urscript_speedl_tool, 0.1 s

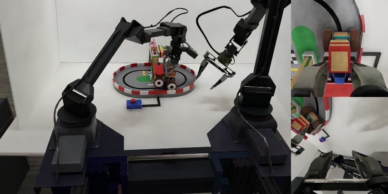R 257 570 1006, -58 78 -21, 74 41 -53, 66. L 99 609 1149, -23 97 -1, 7 0 -100, 31. Camera 713, 0 55 84, 100 0 0

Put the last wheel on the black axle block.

speedl(in_tool([0.000, 0.000, 0.000, 0.00, 0.00, 0.00]), a=5) # right
rq_move(1) # right
speedl(in_tool([0.004, 0.004, 0.001, 0.00, 0.00, 0.00]), a=5) # left
rq_move(255) # left
